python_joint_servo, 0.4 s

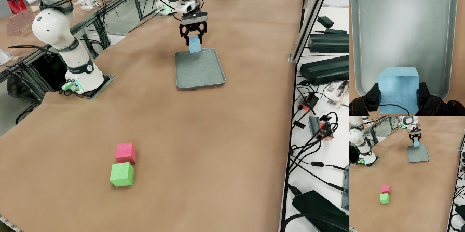R joints 27 23 13 -115 -9 139 109, 468 395 104, 1 2 -100, -87 -49 -2, 51. Camera 838 -534 642, -35 56 -75, 90 41 -12
arm.servo_j([0.479, 0.409, 0.231, -2.008, -0.164, 2.434, 1.895])
arm.gripper.move(0.051)

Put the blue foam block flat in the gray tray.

arm.servo_j([0.513, 0.538, 0.192, -1.970, -0.216, 2.494, 1.970])
arm.gripper.move(0.010)
